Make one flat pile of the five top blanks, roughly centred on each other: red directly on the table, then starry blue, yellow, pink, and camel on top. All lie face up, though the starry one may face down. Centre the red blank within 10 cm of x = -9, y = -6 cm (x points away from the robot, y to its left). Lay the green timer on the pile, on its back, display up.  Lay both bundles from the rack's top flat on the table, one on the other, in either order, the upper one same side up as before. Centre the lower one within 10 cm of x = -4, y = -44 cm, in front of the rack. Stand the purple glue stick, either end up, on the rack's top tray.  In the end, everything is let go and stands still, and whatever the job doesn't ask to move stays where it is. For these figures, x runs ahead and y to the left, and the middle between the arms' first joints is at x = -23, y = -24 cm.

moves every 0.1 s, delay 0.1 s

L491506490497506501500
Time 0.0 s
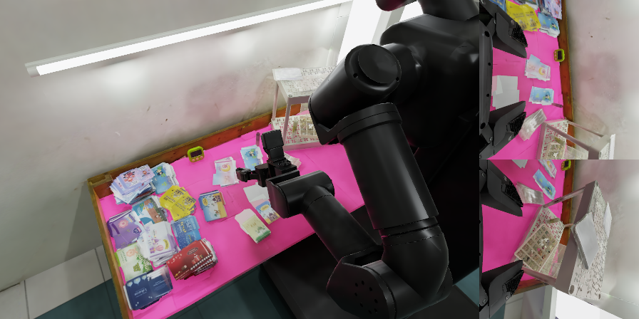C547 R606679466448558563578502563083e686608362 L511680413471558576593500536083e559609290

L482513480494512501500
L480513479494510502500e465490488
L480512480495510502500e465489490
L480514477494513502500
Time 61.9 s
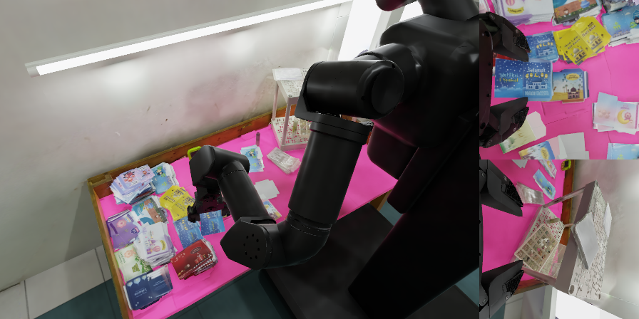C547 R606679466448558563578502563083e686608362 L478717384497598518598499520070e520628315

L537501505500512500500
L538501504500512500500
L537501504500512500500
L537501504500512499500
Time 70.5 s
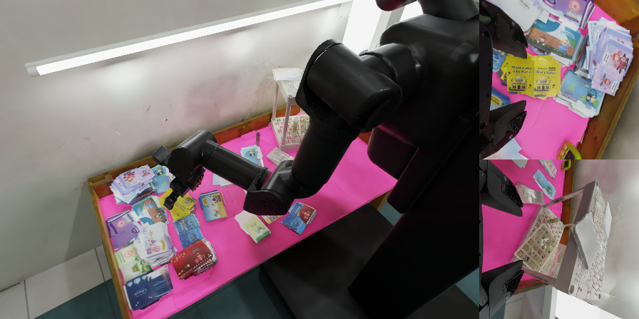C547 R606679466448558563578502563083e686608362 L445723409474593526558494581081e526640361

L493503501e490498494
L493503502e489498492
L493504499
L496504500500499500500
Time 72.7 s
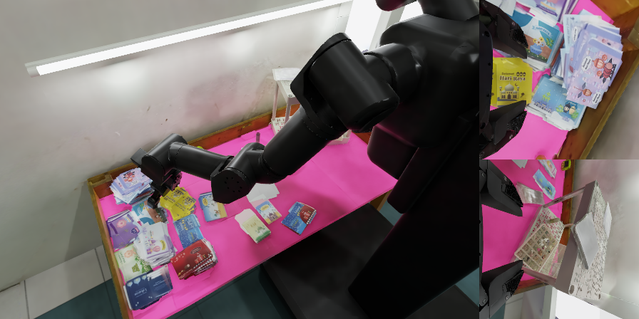C547 R606679466448558563578502563083e686608362 L430730416479593530556486582081e505630366

L502503502e498500496
L503501505501502500500e498500495
L503501504500505500500
L505501506500508500500
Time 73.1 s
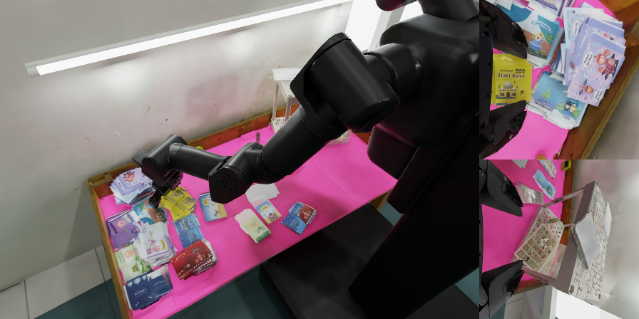C547 R606679466448558563578502563083e686608362 L431730418481593531558485580081e504629366

L504500507499510501500
L505500507499510501500
L506500508499511500500
L506500507499512501500
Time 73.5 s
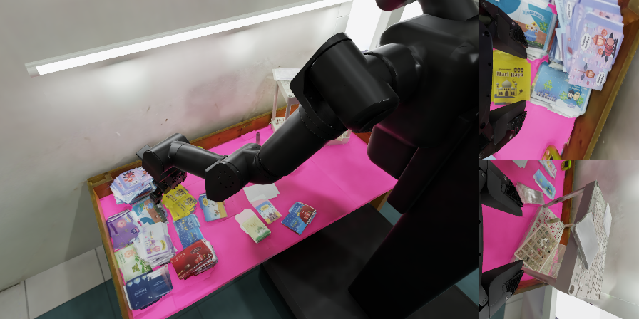C547 R606679466448558563578502563083e686608362 L434730421484593533568486572081e503628366

L505499507499512501500
L506500506500511500500
L505500504500510501500
L503501502499505501500
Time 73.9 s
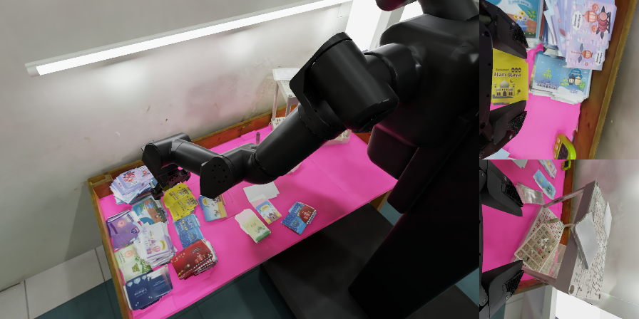C547 R606679466448558563578502563083e686608362 L436730424490593535579486560081e501627366

L501501500
L499499499
L498498498
L500494496
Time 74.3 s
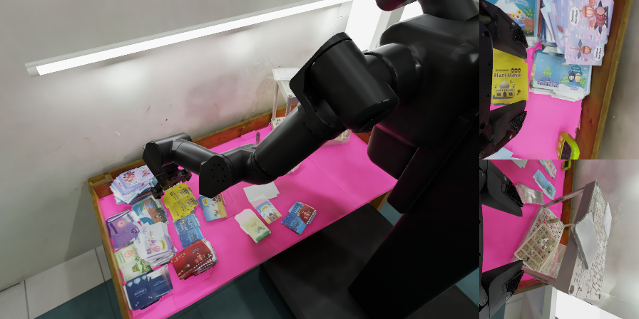C547 R606679466448558563578502563083e686608362 L436729424490593535580487558081e501627364

L502492493
L510495484498500503500
L514499478496500506500
L519504478496500505500
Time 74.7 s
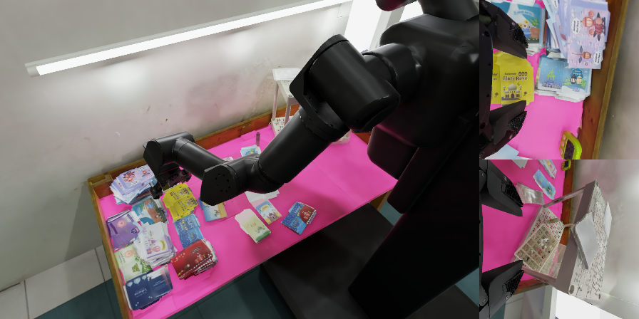C547 R606679466448558563578502563083e686608362 L437726420486593533581491558081e504630359

L512503487498500502500
L508502490498500502500
L507500490498500503500
L510502490498500502500
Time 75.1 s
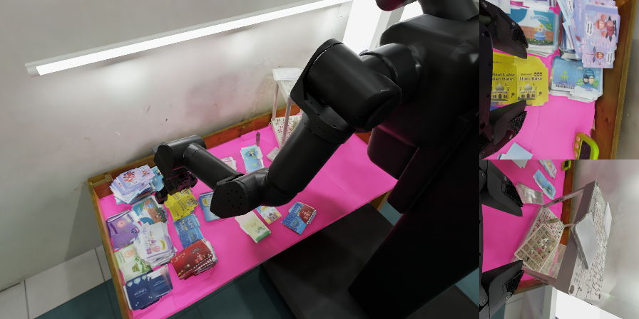C547 R606679466448558563578502563083e686608362 L442727414482594529581498558081e510634352

L508502491498500502500
L506501493
L505501493499500501500
L505501493498500502500
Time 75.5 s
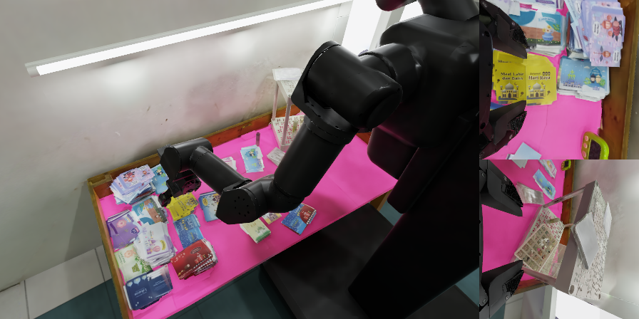C547 R606679466448558563578502563083e686608362 L444727411479594527581501558081e514636349

L506501494
L506501495499500501500
L503501497
L502501500e498499496
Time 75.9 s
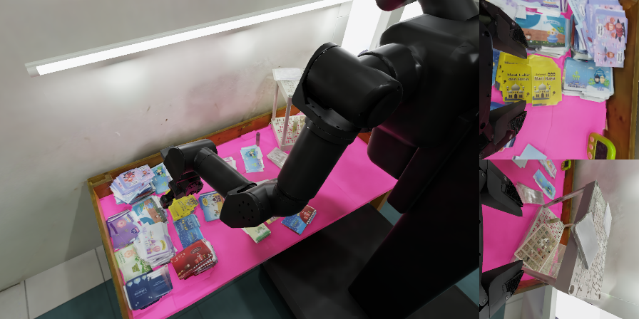C547 R606679466448558563578502563083e686608362 L446727409477594525581504558081e516637347

Le497499496
hold
hold
hold
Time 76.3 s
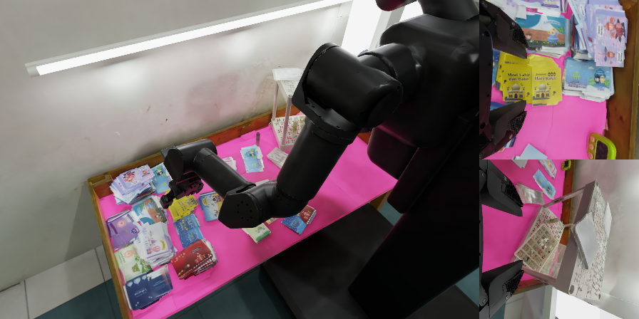C547 R606679466448558563578502563083e686608362 L446727409477594525581504558081e515637346

hold
hold
hold
hold
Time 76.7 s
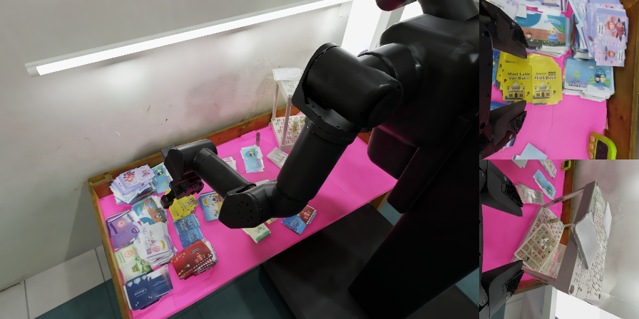C547 R606679466448558563578502563083e686608362 L446727409477594525581504558081e516637346

hold
L509504494500497500500
L518507490501495500500
L521508491501496498500
L510506495
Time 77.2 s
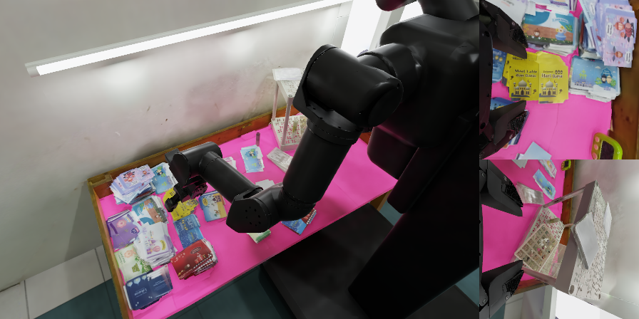C547 R606679466448558563578502563083e686608362 L450729406476594525579504561081e520638345

L501505500
L500504501
L500502501
L498501501
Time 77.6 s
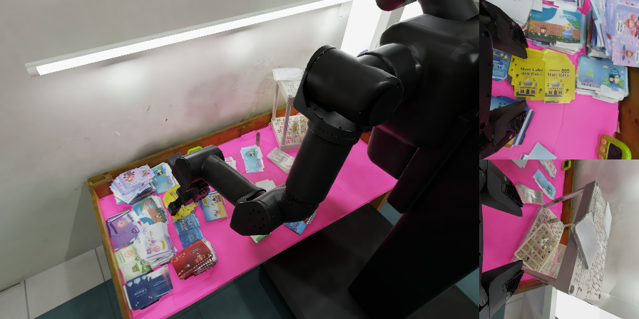C547 R606679466448558563578502563083e686608362 L452731405477594524578503562081e521638344

L496500499e493497494
L494499497e491496493
L493500495
L497501497
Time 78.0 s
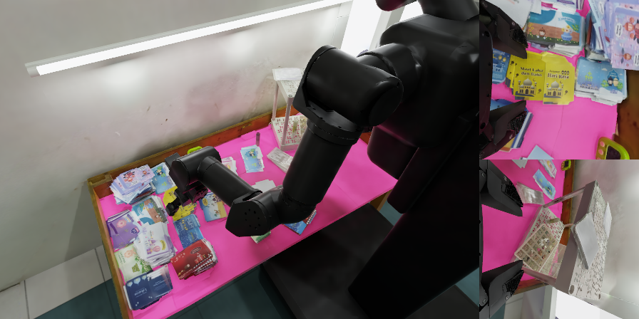C547 R606679466448558563578502563083e686608362 L450731404476594525578503562081e519638343

hold
L501498502
L502497503
L502492503
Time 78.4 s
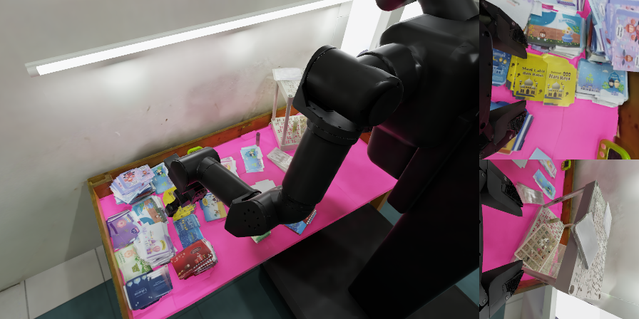C547 R606679466448558563578502563083e686608362 L449730404476594524578503562081e519637342

L502489502
L501492501
L500497501
hold
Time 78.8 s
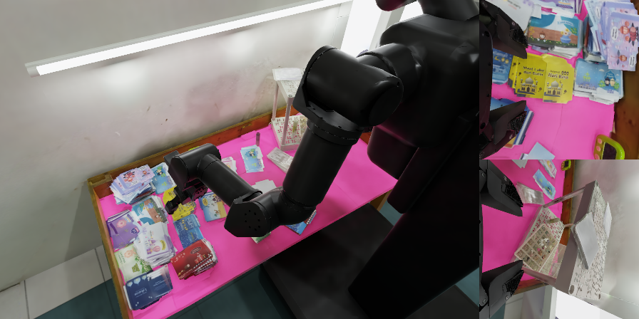C547 R606679466448558563578502563083e686608362 L450728404477594525578503562081e518637342

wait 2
L492500510502501498500
L484501520504503495500
L477499525505504495500
L476498525505504495500
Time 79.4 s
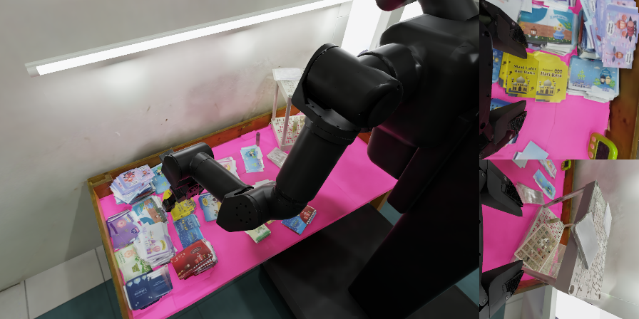C547 R606679466448558563578502563083e686608362 L445728410483594530580495559081e512634347

L478499524504503495500
L480499521503503496500
L486498516503502497500
L492501506
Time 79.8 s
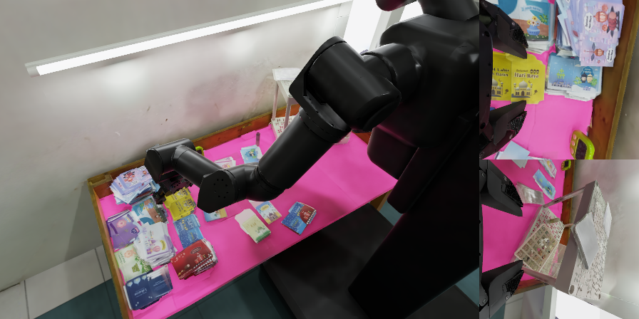C547 R606679466448558563578502563083e686608362 L439729418491593535582487556081e502629355

L497505501
L501505500
L502502502
L504501504
